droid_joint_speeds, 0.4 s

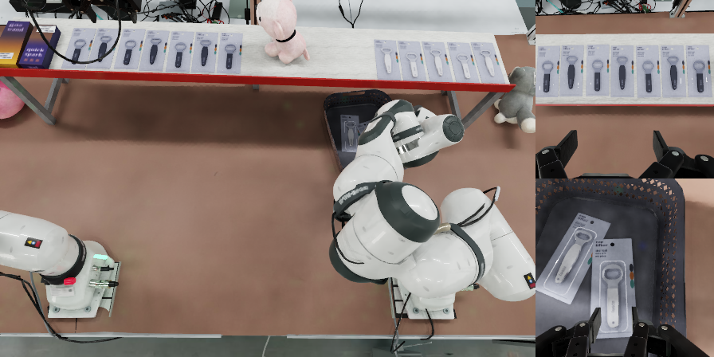R joints -69 -60 99 -160 115 129 -80, 411 -462 53, 39 11 -91, 32 -95 2, 40. L joints -12 -18 -14 -105 2 100 -24, 460 310 520, 24 0 -97, -2 -100 0, 88. Camera -165 -25 1075, 40 -2 -92, 0 -100 2

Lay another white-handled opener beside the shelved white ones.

[-0.02, 0.00, 0.01, 0.00, 0.01, 0.00, -0.02, 0.55, 0.00, 0.00, 0.00, 0.00, 0.00, 0.00, 0.00, 0.00]
